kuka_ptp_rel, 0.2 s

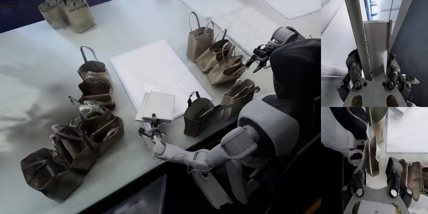R joints 10 -9 21 -110 42 -46 88, 319 -232 418, -1 70 -71, 99 -8 -10, 62. L joints -104 75 61 -56 -15 -27 -60, 495 414 125, 92 -39 8, -10 -4 99, 72. Camera -15 679 1257, 42 -27 -86, -54 -84 0

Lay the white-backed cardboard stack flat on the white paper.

R: GRIP(62.2)
L: PTP_REL {A1 -4.00, A2 2.02, A3 3.36, A4 0.88, A5 4.34, A6 0.91, A7 4.57}
L: GRIP(31.3)
